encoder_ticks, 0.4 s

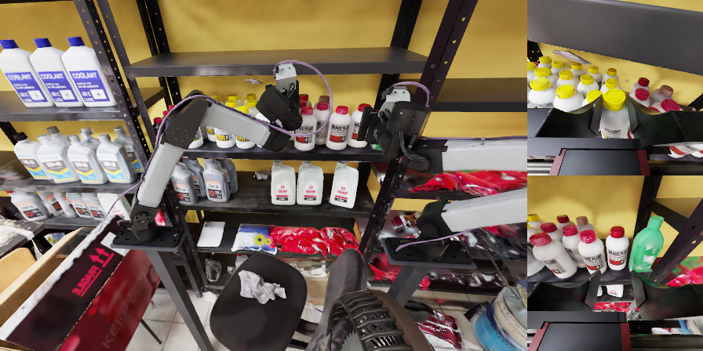R joints 50 48 25 25 52 -1, 277 -279 134, 100 -4 2, -4 -100 -1, 62. L joints -66 125 93 76 -74 36, 362 13 195, 96 22 19, 20 -97 13, 47. Camera -416 -8 443, 80 9 -59, 9 -100 -3
2619,2591,2335,2329,2644,2035,62,1302,3466,3108,2910,1206,2455,47

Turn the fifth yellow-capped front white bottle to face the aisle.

2619,2591,2335,2329,2644,2035,63,1299,3525,3085,2939,1237,2465,28
